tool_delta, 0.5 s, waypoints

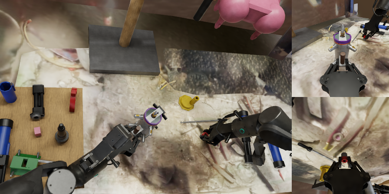R 407 678 250, -23 96 15, -55 0 -83, 19. L 159 649 228, 72 25 65, 67 1 -75, 18. Camera 707, 25 85 46, 96 -28 0

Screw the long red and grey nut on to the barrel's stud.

R457516435494499477481 L500500500500500500482
